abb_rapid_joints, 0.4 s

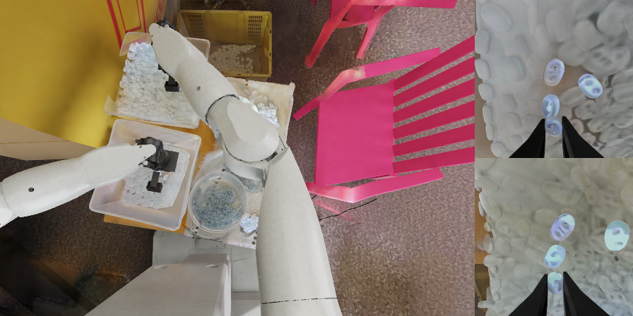R joints -70 3 92 29 32 49 61, 738 63 73, -1 -1 -100, 8 100 -1, 13. L joints 53 47 -91 -106 -46 -33 68, 423 117 23, -2 1 -100, 20 98 1, 15. Camera 277 -122 959, 17 -1 -99, -3 -100 0
T_ROB_R: MoveAbsJ [-69.6,2.6,91.5,28.6,32.3,49.4,61.4], vmax, fine, tool0;
T_ROB_R: g_MoveTo 13.3;
T_ROB_L: MoveAbsJ [53.1,46.7,-91.5,-106.0,-45.7,-33.4,67.7], vmax, fine, tool0;
T_ROB_L: g_MoveTo 14.6;

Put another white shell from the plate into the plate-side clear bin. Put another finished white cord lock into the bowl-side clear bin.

T_ROB_R: MoveAbsJ [-69.7,2.6,91.5,28.8,31.9,49.4,61.5], vmax, fine, tool0;
T_ROB_R: g_MoveTo 0.0;
T_ROB_L: MoveAbsJ [53.2,46.7,-91.1,-106.0,-45.8,-33.4,67.6], vmax, fine, tool0;
T_ROB_L: g_MoveTo 0.0;
